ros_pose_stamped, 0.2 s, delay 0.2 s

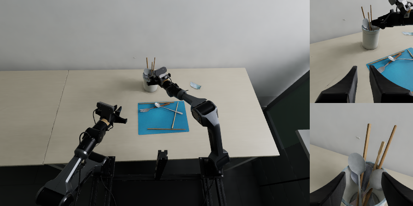R 538 28 174, 80 49 -33, 50 -86 -6, 53. L 247 214 245, 86 -31 -42, -34 -94 0, 18. Camera -188 39 1046, 51 -2 -86, 0 -100 2
right_pose: {position: {x: 0.5382, y: 0.0284, z: 0.1741}, orientation: {x: -0.793, y: -0.195, z: -0.550, w: 0.174}}
right_gripper: {position: 0.0531}
left_pose: {position: {x: 0.2470, y: 0.2141, z: 0.2455}, orientation: {x: 0.829, y: -0.143, z: 0.532, w: 0.094}}
left_gripper: {position: 0.0184}

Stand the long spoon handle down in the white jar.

right_pose: {position: {x: 0.4892, y: 0.0018, z: 0.1768}, orientation: {x: -0.837, y: -0.277, z: -0.459, w: 0.110}}
right_gripper: {position: 0.0543}
left_pose: {position: {x: 0.2472, y: 0.2142, z: 0.2453}, orientation: {x: 0.829, y: -0.144, z: 0.532, w: 0.093}}
left_gripper: {position: 0.0189}
